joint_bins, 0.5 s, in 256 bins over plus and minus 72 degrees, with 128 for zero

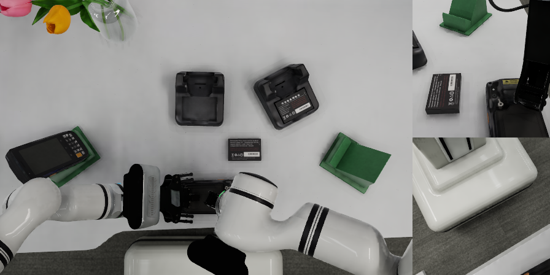R joints 55 116 -143 -63 -124 -71 95, 241 -43 35, -7 4 -100, 48 88 0, 0. L joints -33 -107 136 46 68 46 -73, 263 19 39, -2 -72 -70, -100 3 0, 0. Camera 296 -4 878, 10 -1 -99, -3 -100 0

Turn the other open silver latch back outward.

133 125 125 125 132 127 101 0 128 128 128 128 128 128 128 0
